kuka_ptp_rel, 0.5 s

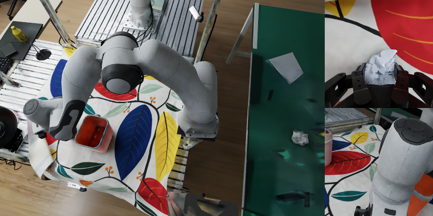R joints 7 46 12 -98 -14 143 -56, 633 211 25, 0 1 -100, 60 -80 -1, 48. Camera 69 386 998, 10 -41 -91, -97 -23 0

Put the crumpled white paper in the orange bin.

PTP_REL {A1 -0.21, A2 -3.58, A3 0.46, A4 -1.25, A5 0.81, A6 -2.17, A7 0.55}
GRIP(7.6)
